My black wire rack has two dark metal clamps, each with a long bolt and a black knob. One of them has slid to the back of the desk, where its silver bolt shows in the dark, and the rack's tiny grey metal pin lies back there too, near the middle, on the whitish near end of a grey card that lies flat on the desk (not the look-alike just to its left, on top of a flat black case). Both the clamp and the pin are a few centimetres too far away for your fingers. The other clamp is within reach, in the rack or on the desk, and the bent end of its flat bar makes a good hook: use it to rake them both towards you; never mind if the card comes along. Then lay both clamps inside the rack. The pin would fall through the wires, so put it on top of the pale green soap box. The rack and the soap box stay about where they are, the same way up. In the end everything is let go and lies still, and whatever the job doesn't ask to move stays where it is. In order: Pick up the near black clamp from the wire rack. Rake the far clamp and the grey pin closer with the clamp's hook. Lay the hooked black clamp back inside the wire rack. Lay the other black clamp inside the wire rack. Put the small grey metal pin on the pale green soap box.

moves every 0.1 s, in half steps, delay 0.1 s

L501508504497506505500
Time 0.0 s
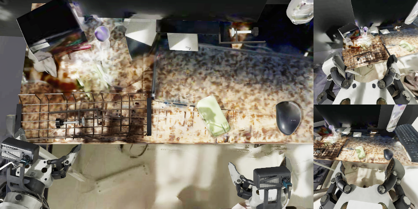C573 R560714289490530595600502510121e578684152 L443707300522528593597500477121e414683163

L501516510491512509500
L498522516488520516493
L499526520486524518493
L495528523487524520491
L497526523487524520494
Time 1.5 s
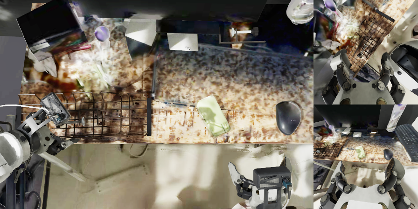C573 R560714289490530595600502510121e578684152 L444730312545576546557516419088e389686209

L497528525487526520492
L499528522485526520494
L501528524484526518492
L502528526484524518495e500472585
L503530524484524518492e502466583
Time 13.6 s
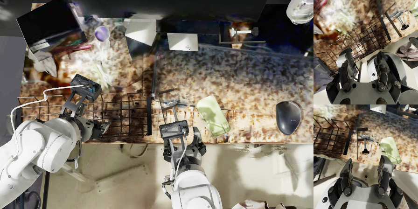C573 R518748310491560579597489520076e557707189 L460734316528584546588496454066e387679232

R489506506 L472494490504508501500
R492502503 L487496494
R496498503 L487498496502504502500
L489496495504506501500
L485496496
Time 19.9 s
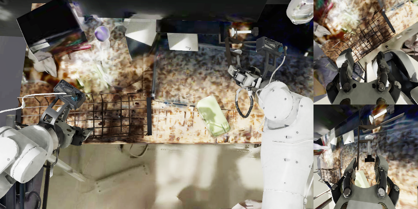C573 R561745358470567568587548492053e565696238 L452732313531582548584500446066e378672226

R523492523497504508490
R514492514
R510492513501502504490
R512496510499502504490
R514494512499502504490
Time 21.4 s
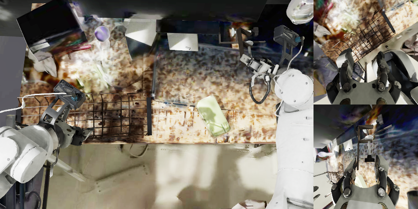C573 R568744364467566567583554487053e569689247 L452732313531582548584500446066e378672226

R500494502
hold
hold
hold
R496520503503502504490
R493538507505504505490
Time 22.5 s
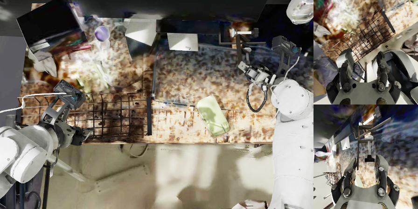C573 R568750359467564570582556487053e568694240 L452732313531582548584500446066e378672226

R500506429
R500506427
R500506427
R500504427
R500506431
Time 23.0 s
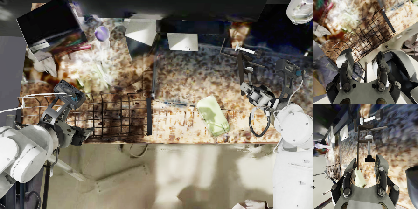C573 R568750343467564570582556487053e566702225 L452732313531582548584500446066e378672226

R500504456
R499504464
R499502464
R499504462
R498504468
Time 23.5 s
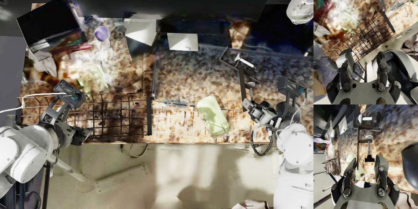C573 R569750331467564570582556487053e565706214 L452732313531582548584500446066e378672226

R497502482
R498504484
R498502484
R499502482
R500502484
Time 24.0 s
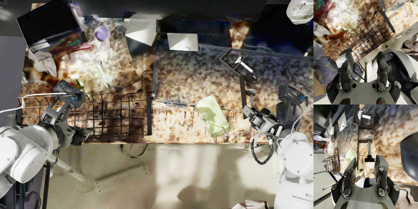C573 R569750327467564570582556487053e565706209 L452732313531582548584500446066e378672226

R498502484
R498502484
R497502490
R497504496
hold
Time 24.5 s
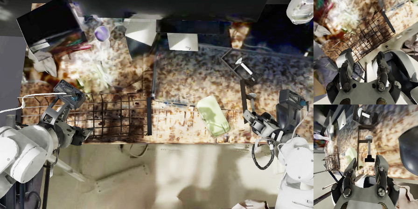C573 R569750325467564570582556487053e564707207 L452732313531582548584500446066e378672226

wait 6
R500476500
R500450502
R487438534495502507490
R473438564488504514490
R461448578488504518490
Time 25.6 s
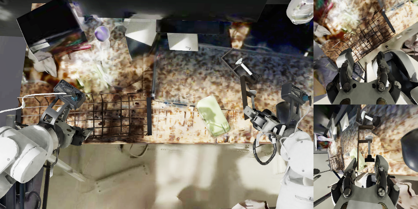C573 R567744327466566567579559482053e564706211 L452732313531582548584500446066e378672226

R462466576488504516490
R463480570486504516490
R474482548491502511490
R478496544493502509490
R474512548490504512490
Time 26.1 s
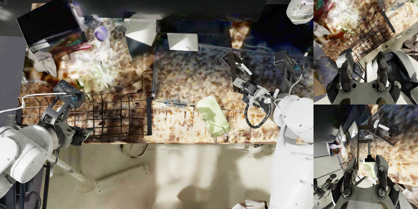C573 R558739343459568560569567472053e563701229 L452732313531582548584500446066e378672226

R479524535493502509490
R492530517e510492515
R498526486e508508485
R499514466
R497506448
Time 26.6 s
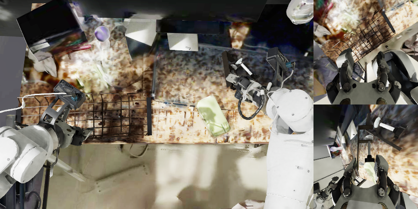C573 R555744346457568559566568469053e563699233 L452732313531582548584500446066e378672226

R496502440
R497502462
R498502468
R497496466
R497500464
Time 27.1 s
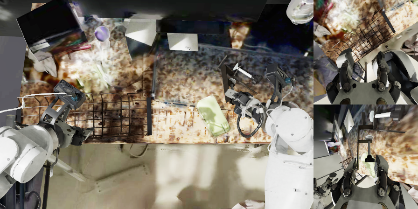C573 R554745334457568559566568469053e562704222 L452732313531582548584500446066e378672226

R498500470
R500500484e514504482
R500498488e516502484
R502500486
R498500484
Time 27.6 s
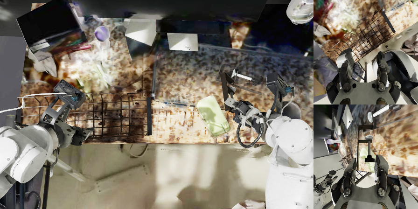C573 R554745329457568559566569469053e563705216 L452732313531582548584500446066e378672226

R498500484
R498498486
R498498486
R501498490
R501500494
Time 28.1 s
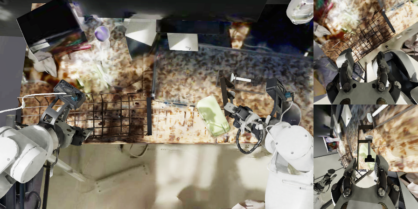C573 R553745326457568559566568469053e563706213 L452732313531582548584500446066e378672226

Re512500496
Re512500498
hold
hold
hold
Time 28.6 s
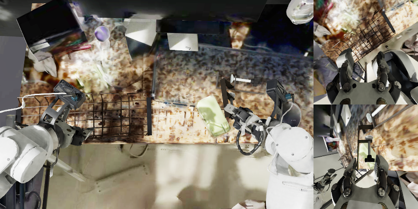C573 R553745325457568559566568469053e564706213 L452732313531582548584500446066e378672226

R495482511
R493468519
R484446529503498494490
R478434531503498490490
R461462542505496479490
R455498551508496469490e499490535
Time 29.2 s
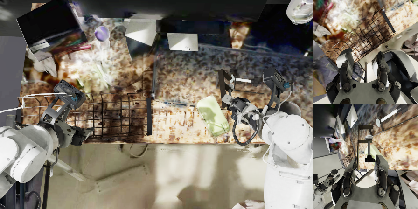C573 R550736332463571559572562470053e563705218 L452732313531582548584500446066e378672226

R460510532505494479490e499494522
R464512531503494479490
R462516546506498471490
R458508534505496481490
R460510534503494479490
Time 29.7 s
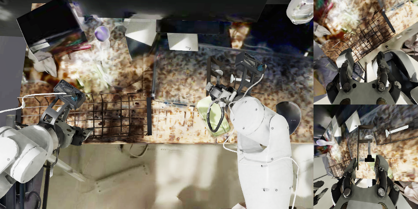C573 R540739340476575561584548474053e561703225 L452732313531582548584500446066e378672226

R462516546504496471490
R458508534503496481490
R461508536505496479490
R466514543506496473490
R460510532503494479490
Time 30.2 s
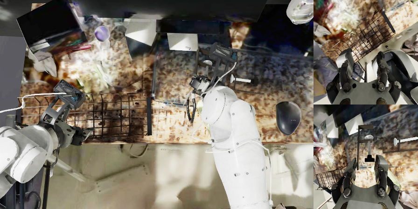C573 R531744350492577564594528479053e555699233 L452732313531582548584500446066e378672226

R472506528504498483490
R476506530504498483490
R473506526502498486490
R479502521502498488490
R482500517503498490490
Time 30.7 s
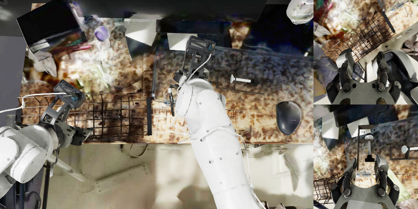C573 R525747356501576565597515481053e549695240 L452732313531582548584500446066e378672226

R488500516503498492490
R490500514503498492490
R490500514501500492490
R488498514501500494490
R488496514503498494490
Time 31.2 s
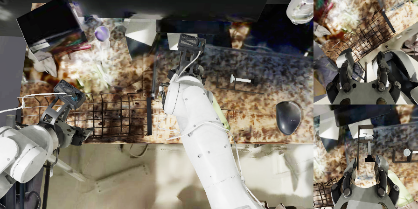C573 R523748358506575566598509481053e546692243 L452732313531582548584500446066e378672226

R493496509
R497498505
R501496504
R499494504
R499494504
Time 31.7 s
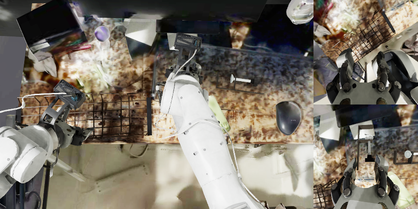C573 R521748359507574567598507482053e545691245 L452732313531582548584500446066e378672226

R499494504
R498496502
R498496502
R500496502
R500496502
R500496502
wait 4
R501518504499500494490
R501536508500500486490
R498540498499500490490
R497534490
R495520478
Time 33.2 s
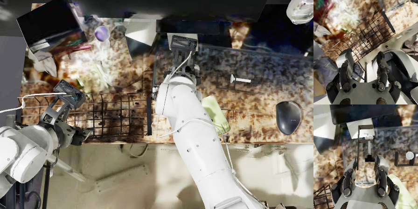C573 R522754360512573567598501482053e543690245 L452732313531582548584500446066e378672226

R493510463
R491506453
R493506449
R490504443494500501490
R489502439492500501490e521526463
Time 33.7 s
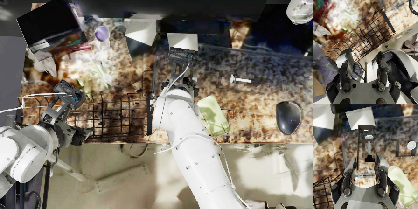C573 R520755351512574566598501482053e545695238 L452732313531582548584500446066e378672226

R488498441494498501490
R489498439494498501490
R489500439
R487502439496500501490
R487506437e492520447
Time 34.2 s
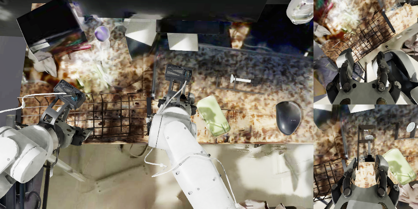C573 R517753336511577562598501482053e549701229 L452732313531582548584500446066e378672226

R490504441e488520441
R492508459
R495508466
R497504466
R495506464e484508460
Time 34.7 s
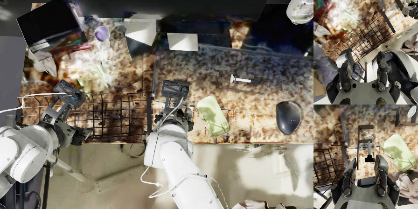C573 R515753325511578562598501482053e548705219 L452732313531582548584500446066e378672226

R494506473e477506465
R494506475
R499506480
R499504482
R499504482e487502478
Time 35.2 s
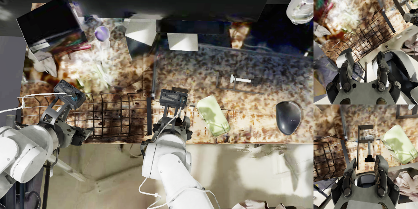C573 R514753320511578562598501482053e545706212 L452732313531582548584500446066e378672226

R497504480e482502474
R497506480
R498506488
R501504494
R501504496
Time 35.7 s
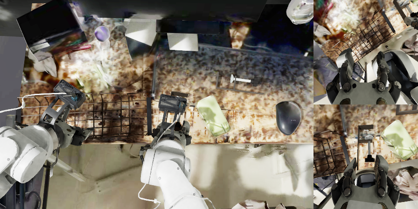C573 R514753317511578562598501482053e544706209 L452732313531582548584500446066e378672226

R502504498
R502504498
R502504498
R502504498
R502504498
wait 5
R501482504502496500490
R501462508504494499490
R505474507512484496490
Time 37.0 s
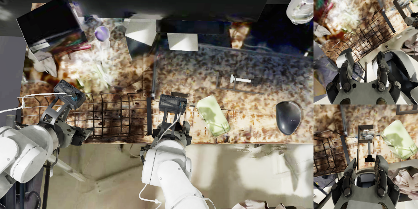C573 R514752317510578562599501483053e545706208 L452732313531582548584500446066e378672226

R503496504517472494490
R507516493517468494490
R505516493519468493490
R507514495519470493490
R505516493517468494490
